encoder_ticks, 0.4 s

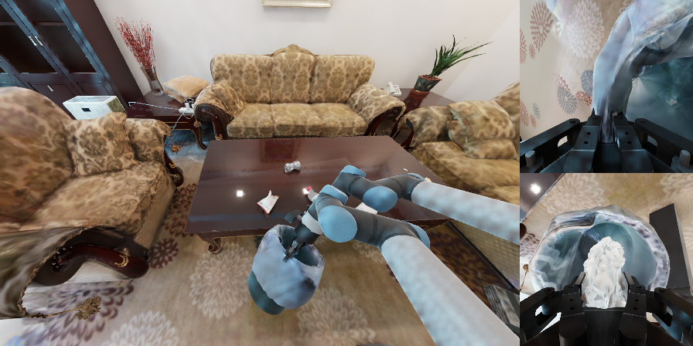R joints -168 -66 94 -94 -53 39, 460 175 665, -45 51 -73, -61 -77 -17, 40. L joints -202 -88 116 -82 -73 -67, 359 294 677, -41 48 -77, 49 -60 -63, 6. Camera 208 405 1285, 69 -4 -72, -5 -100 1
138,1300,3116,975,1442,2489,40,-245,1043,3369,1114,1221,1285,6

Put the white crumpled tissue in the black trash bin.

152,1313,3139,932,1449,2504,0,-245,1043,3369,1114,1221,1285,0
